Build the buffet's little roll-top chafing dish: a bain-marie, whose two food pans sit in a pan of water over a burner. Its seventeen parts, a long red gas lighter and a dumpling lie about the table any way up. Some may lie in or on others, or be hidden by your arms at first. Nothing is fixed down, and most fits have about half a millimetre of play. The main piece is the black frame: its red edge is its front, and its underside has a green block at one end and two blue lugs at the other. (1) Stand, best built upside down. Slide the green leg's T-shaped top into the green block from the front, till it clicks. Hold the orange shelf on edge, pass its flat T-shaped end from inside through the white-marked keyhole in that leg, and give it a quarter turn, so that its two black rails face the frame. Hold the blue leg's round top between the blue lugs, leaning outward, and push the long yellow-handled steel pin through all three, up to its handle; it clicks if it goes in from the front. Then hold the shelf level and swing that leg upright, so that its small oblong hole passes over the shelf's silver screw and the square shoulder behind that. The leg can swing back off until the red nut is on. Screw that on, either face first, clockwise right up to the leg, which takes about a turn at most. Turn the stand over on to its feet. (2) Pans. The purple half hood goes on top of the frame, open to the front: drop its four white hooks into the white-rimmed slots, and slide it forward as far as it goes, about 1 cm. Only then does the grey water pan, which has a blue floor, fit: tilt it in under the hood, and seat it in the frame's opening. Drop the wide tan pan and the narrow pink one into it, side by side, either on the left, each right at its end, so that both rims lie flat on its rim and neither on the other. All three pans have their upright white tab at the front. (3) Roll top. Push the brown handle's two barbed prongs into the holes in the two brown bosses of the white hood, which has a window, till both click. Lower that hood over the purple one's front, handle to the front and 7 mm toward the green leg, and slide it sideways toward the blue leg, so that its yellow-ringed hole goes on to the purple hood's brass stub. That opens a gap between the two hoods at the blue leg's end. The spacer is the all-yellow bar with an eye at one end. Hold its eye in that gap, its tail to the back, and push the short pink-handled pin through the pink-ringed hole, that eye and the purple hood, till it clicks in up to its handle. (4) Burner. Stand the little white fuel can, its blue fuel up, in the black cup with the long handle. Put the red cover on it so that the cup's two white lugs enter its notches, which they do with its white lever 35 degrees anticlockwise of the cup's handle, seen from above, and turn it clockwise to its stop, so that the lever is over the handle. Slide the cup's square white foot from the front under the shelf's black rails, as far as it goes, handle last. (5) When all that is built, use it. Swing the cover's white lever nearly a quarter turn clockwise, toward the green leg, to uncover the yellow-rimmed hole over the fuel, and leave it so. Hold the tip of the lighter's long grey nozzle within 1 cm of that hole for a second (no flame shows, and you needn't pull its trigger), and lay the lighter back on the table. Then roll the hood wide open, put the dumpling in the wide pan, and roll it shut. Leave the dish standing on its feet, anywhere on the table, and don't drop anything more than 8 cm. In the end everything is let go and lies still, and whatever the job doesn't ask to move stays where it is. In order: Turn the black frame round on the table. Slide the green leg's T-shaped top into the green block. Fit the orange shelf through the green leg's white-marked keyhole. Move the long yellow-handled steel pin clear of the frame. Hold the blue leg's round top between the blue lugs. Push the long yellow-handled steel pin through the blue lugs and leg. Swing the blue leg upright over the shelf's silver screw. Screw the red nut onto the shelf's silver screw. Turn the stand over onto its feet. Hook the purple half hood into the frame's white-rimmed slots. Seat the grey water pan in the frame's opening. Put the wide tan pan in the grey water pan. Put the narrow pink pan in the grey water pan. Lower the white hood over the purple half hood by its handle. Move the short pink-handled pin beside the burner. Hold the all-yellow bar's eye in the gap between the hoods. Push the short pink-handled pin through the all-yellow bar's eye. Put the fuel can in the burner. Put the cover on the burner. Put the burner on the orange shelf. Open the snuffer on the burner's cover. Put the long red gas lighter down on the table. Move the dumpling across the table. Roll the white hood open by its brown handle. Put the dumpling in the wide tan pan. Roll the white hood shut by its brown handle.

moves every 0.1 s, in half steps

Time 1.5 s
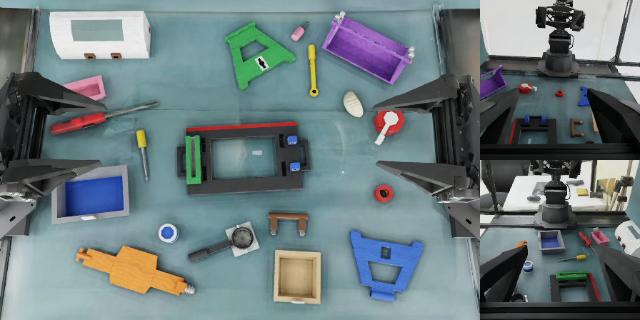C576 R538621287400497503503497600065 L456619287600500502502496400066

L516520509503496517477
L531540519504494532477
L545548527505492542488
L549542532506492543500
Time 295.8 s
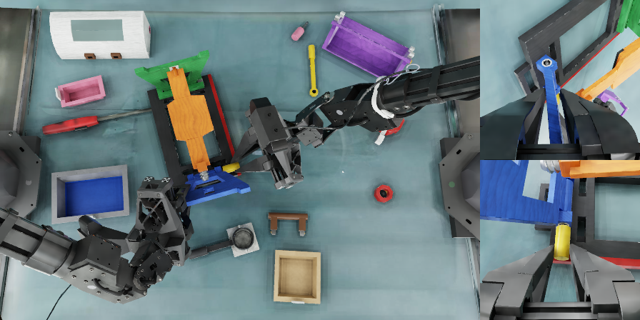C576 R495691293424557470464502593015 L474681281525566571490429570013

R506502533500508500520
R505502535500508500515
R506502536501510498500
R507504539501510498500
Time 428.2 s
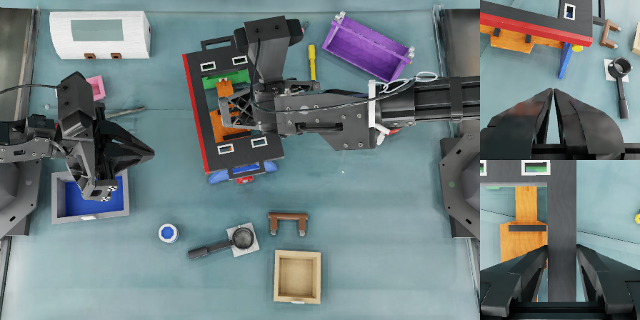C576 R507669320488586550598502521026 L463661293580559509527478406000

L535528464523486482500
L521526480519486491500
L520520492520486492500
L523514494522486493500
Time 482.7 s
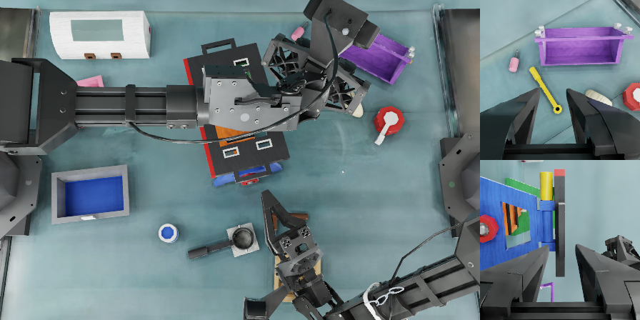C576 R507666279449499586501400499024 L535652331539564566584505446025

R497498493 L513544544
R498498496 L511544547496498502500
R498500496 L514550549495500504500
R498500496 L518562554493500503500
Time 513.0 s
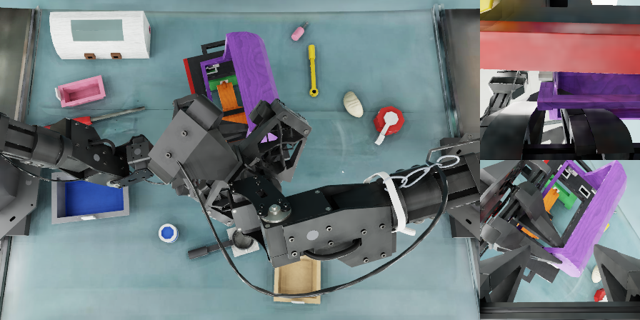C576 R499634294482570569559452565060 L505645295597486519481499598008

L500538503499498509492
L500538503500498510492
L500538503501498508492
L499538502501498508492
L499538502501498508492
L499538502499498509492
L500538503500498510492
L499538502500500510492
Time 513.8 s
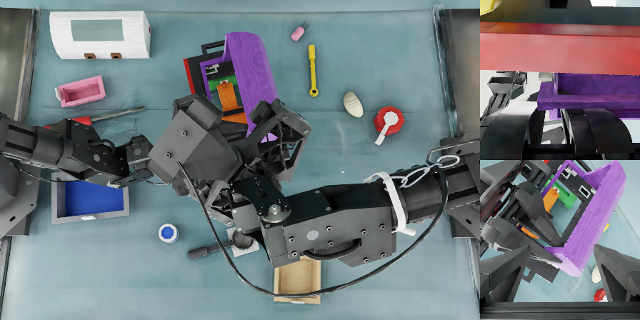C576 R499634294482570569559452565060 L505645295597486519481499598008

L502538501500500510492
L500536503501498508492
L500534503500498507492
L499536502500498507492
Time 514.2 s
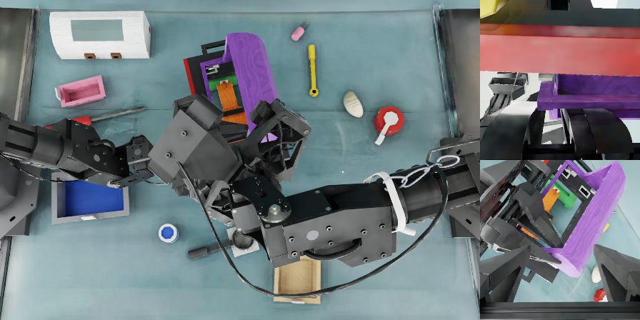C576 R499634294482570569559452565060 L505645295597486518481499598008

L499536504501498508492
L499538504501498508492
L500536503499498509492
L499538502500498510492
L500540503500498510492
L500536503500498507492
L499538502501500508492
L500536503501498508492
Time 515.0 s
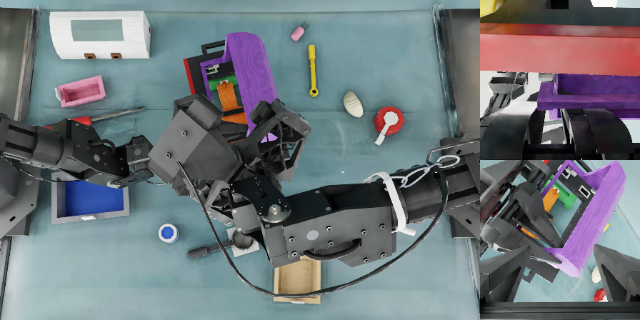C576 R499634294482570569559452565060 L505645295597486518481499598008

L500536503501498508492
L500536503499498509492
L499536504500498507492
L499536504501498508492
L503540510500496517492
L505544513499494526492
L504538512500494524492
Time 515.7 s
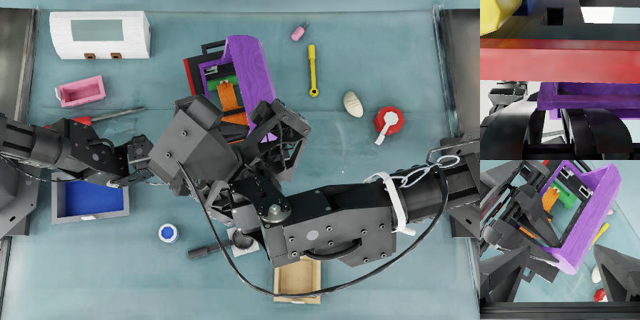C576 R499634294482570569559452565060 L505648295598492519480498598008

L503524510501496513492
L503518507501496506492
L503518507
L503518507
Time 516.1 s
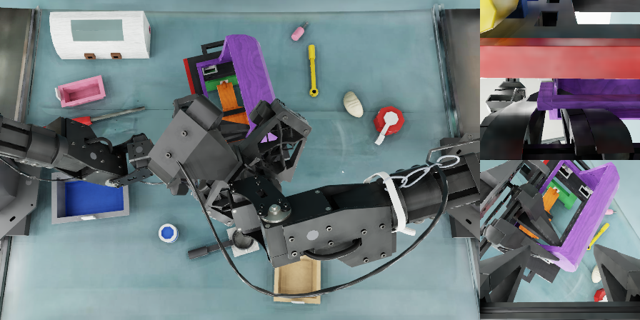C576 R499634294482570569559452565060 L505648296598496521479498598008

L505516503
L505516503
L505516503
L505516503
L505516503
L505516503
L503516502
L503516502
L503514502
L504516501
L503520502
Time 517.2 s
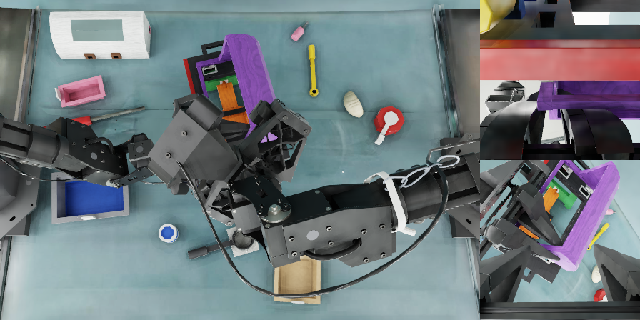C576 R499634294482570569559452565060 L505649296598496521478497598008

L500526503
L500522503
L500520503
L500518503
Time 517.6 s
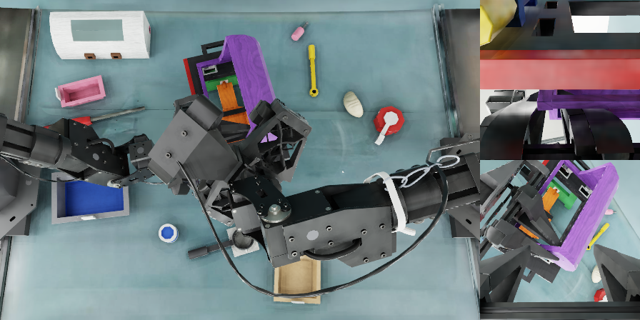C576 R499634294482570569559452565060 L505649296598495521478497598008

L500518503
L500518503
L500518503
L500518503
L500518503
L500512503
L500508503
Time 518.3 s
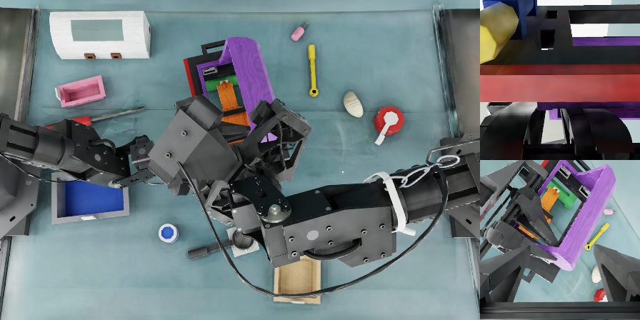C576 R499634294482570569559452565060 L505651296598497521478497598008

L500504503
hold
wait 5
L500506500
L500512497
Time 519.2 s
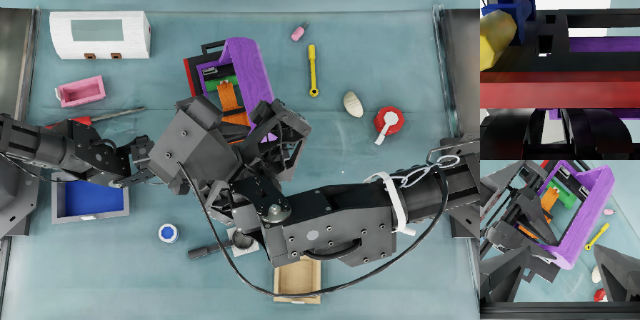C576 R499634294482570569559452565060 L505652297598497522478497598008

L500512497
L498508499
L497506500
L500508500
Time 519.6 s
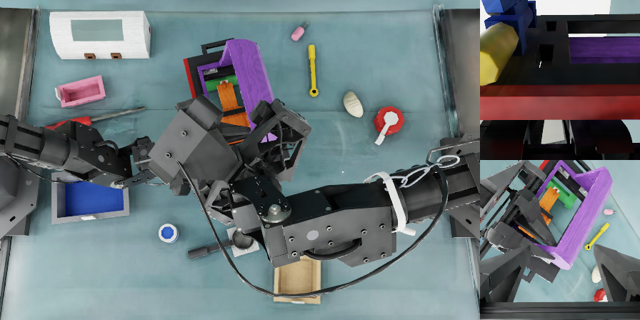C576 R499634294482570569559452565060 L505653297598497522478497598008

L502504501
L500504500
L498500499
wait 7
L498504499
L498508499
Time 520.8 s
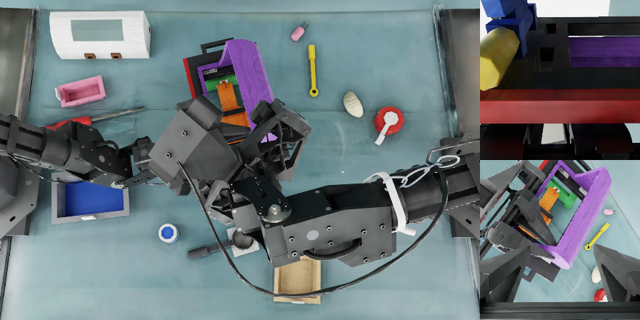C576 R499634294482570569559452565060 L505654297597497522478497597008

L501508498
L502510501499502502493
L500514500
L500512500
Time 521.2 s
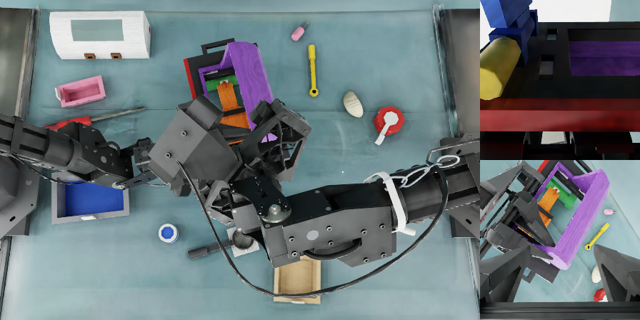C576 R499634294482570569559452565060 L505655297598497521479497598008

L500510503
L499508502
L499506502
L499506502
L499506502
L499506502
L499506502
L499506502
L499506502
L499504502
L499504502
L500504500
L499504502
L499504502
L499504502
L494504501
L490502498500502500493
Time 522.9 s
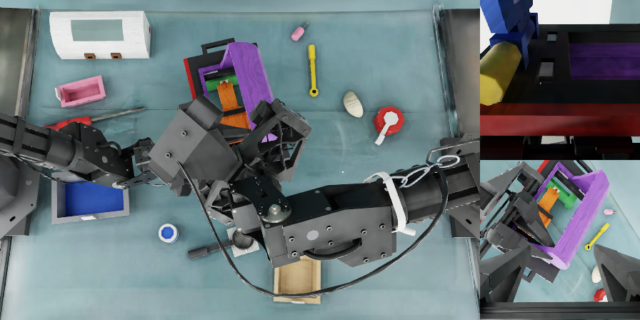C576 R499634294482570569559452565060 L505655297598497521479497598008

L485504497499500502493
L486502500499496502493
L482502497
L480498493500500500493
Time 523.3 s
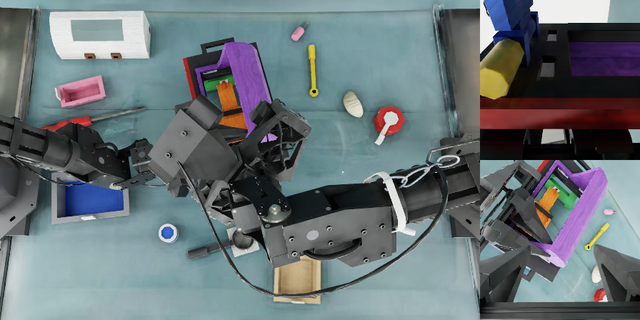C576 R499634294482570569559452565060 L504655297598496522478498598008

L483500496
L490500498
L492500497
L494500498
L494500498
L495500497
L494500498
L494500498
L494500498
L494500498
L494500498
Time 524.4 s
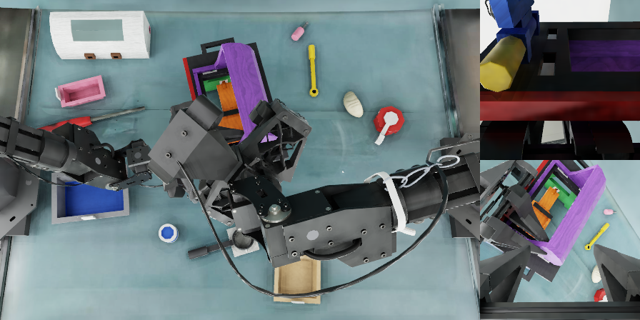C576 R499634294482570569559452565060 L503655296598496521479498598008

L497500498
hold
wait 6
L498500499500500500518
L498500499500500500518
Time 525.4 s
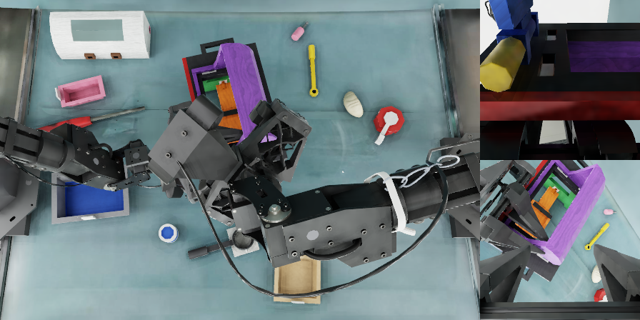C576 R499634294482570569559452565060 L502656296598497522478498598017

L500500500500500500514
L503496500
L504494498
L504494498
L504494498
L504492498
L505492496
L505492496
L504492498
L504492498
L504490498
L504492498
L504492498
L504490498
L504492498
L504492498
L504492501
L504494501
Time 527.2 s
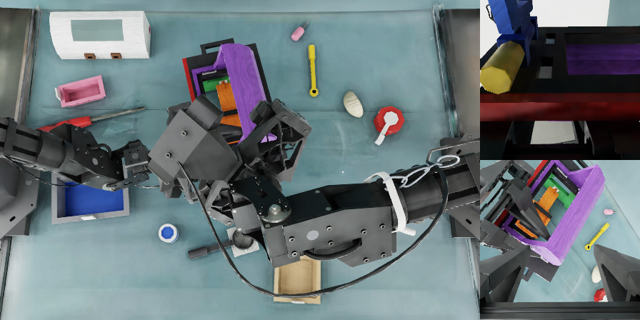C576 R499634294482570569559452565060 L501657296598498521479497598024

L503494500
L504494498
L503494500
L477494494
L452494488
L438496484507502505500
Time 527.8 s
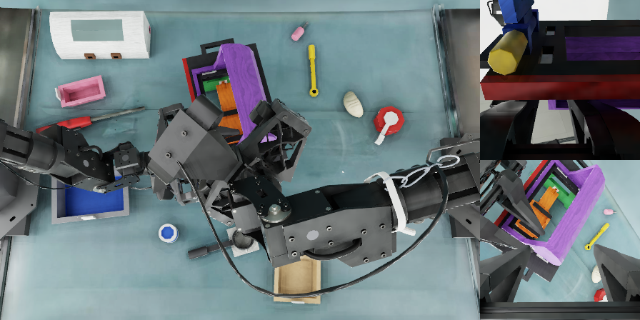C576 R499634294482570569559452565060 L497656295598497521479497598024

L437496482514504512500
L446496487523506519500
L453498487530508523500
L458500487533512526500
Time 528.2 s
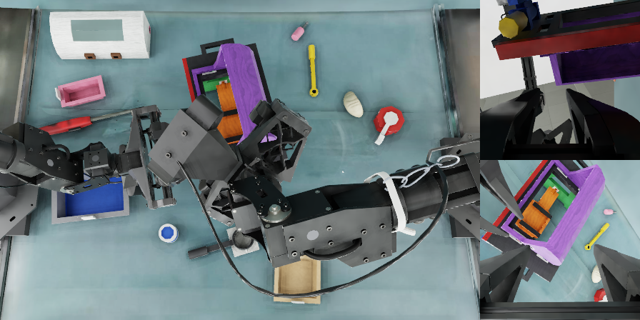C576 R499634294482570569559452565060 L488654293598503518483483597024

L459502486533514526500
L459502486535514527500
L460502487536514525500
L460502487536516522500
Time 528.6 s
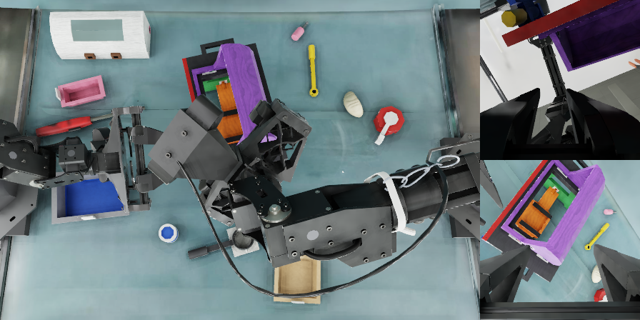C576 R499634294482570569559452565060 L481652289598515510497458590024

L460504487536516522500
L462506488537518521500
L462506488537518521500
L462508488538518519500
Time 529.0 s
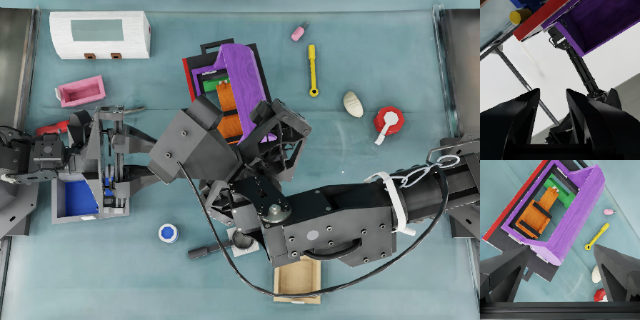C576 R499634294482570569559452565060 L474650287597523504512438578024

L462508488538518519500
L463510486539520518500
L463510486537522516500
L464512485537522516500
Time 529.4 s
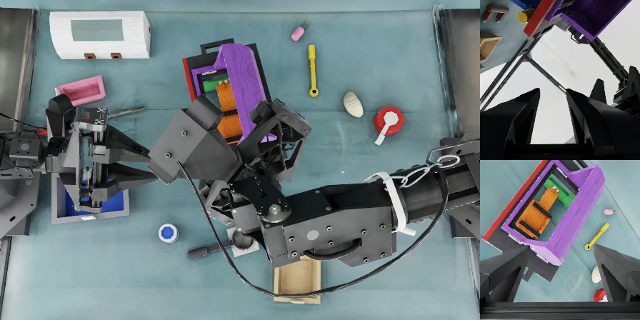C576 R499634294482570569559452565060 L467649284595530498525424559024

L465514488539522518500
L465514488539522518500
L466516486539524515500
L467518484539524515500
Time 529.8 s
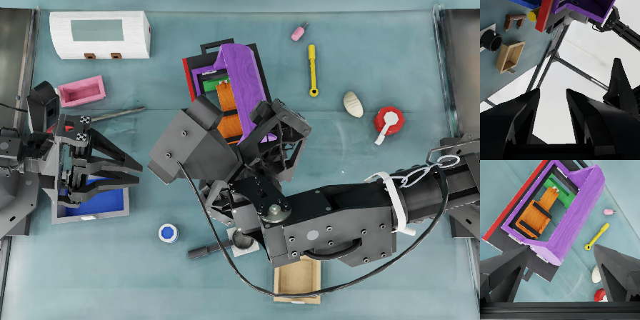C576 R499634294482570569559452565060 L461648282593537493537414536024

L469518485540524516500
L467522484540526516500
L467522484537526516500
L470524484537528516500
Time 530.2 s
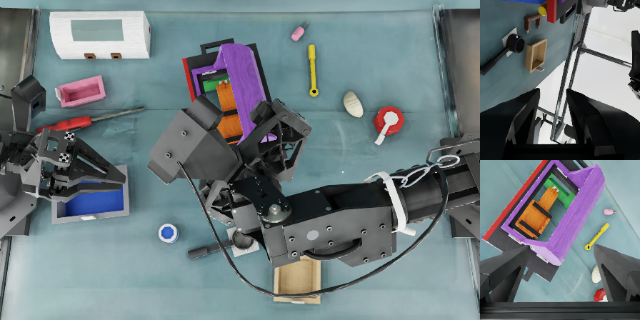C576 R499634294482570569559452565060 L455648280590543489544411513024

L470524487537528516500
L471524485535528517500
L473524486533528519500
L474524484533528519500
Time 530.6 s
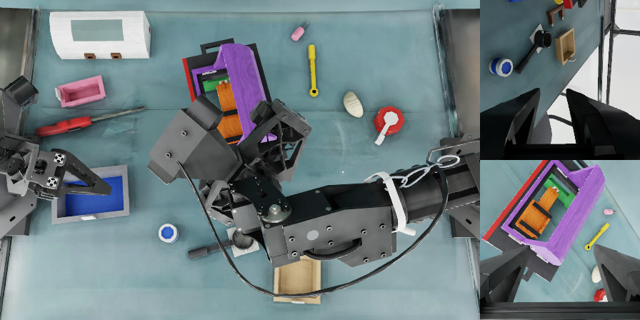C576 R499634294482570569559452565060 L449652277583554485551416482024

L478522487533528519500
L480518486535530517500
L484516489533530519500
L485516490531532519500
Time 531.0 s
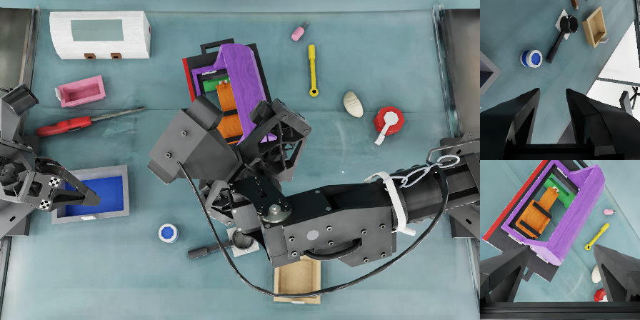C576 R499634294482570569559452565060 L444656275576563483554426460024

L485516490529530521500
L487520491528528522500
L490522490530530523500
L491522491529532525500
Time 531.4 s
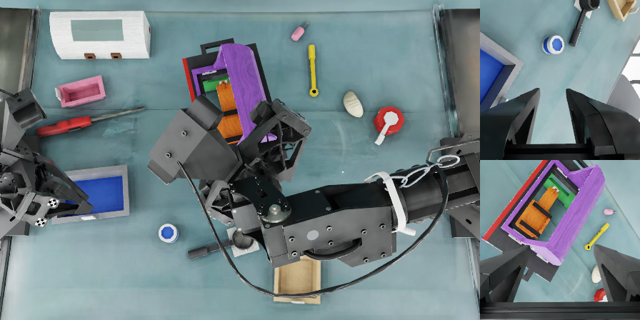C576 R499634294482570569559452565060 L441659274565574483552440439024

L491522491528532527500
L490524493527530528500
L493524493527530528500
L493522493525532530500
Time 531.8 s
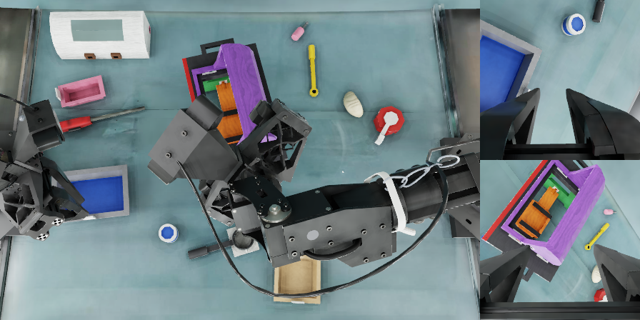C576 R499634294482570569559452565060 L437663272548586485545461420024

L495522494524532529500
L495522494523530530500
L496522495523530530500
L496522495521530532500
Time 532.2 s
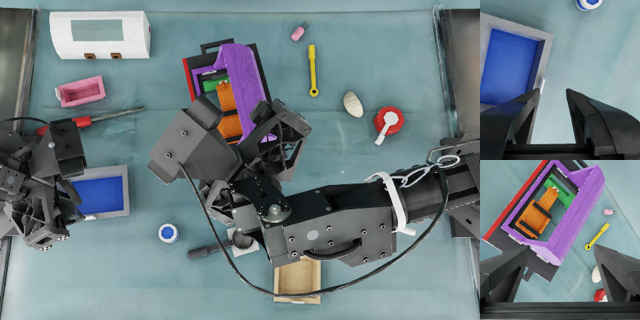C576 R499634294482570569559452565060 L435667272530595490534479408024

L498522496520530531500
L501514496512520521500
L501512498511518520500
L501514498511520522500
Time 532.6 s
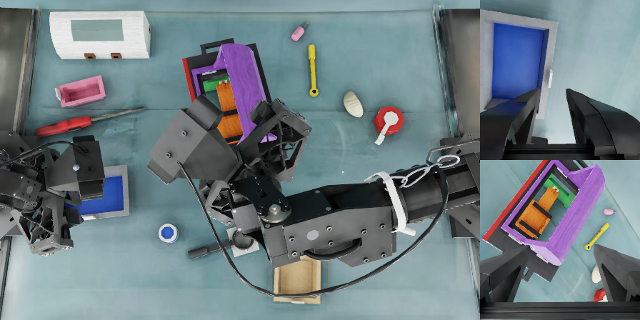C576 R499634294482570569559452565060 L434670271516598494524491403024

L502514497511520522500
L501514496511520522500
L500514497512522525500
L500514497511520522500
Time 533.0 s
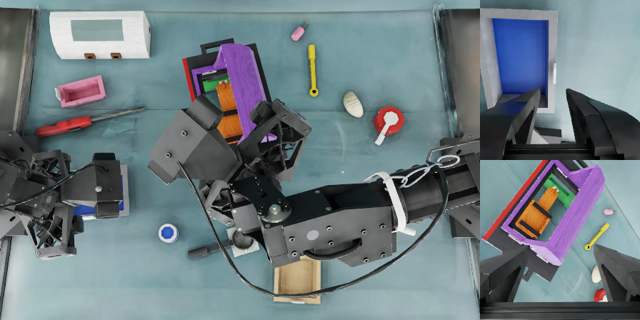C576 R499634294482570569559452565060 L433672271505600499513498401024

L502510497507512515500
L507504497504506508500
L506502499
L506502499
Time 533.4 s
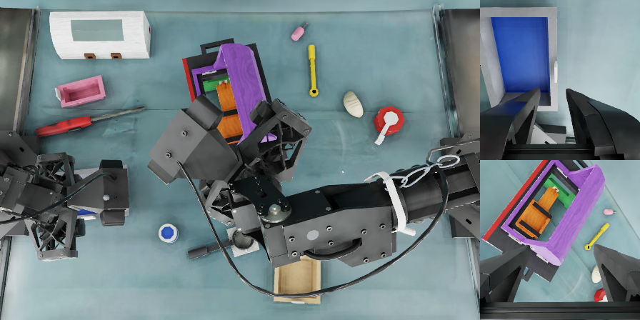C576 R499634294482570569559452565060 L433673271499600501509502400024

L506502499
L506502499
L507500497
L506500499
L506500499
L506500499
L507500497
L507500497
L507500497
L504518498500502503496
L502534497
L501536498
L493538500
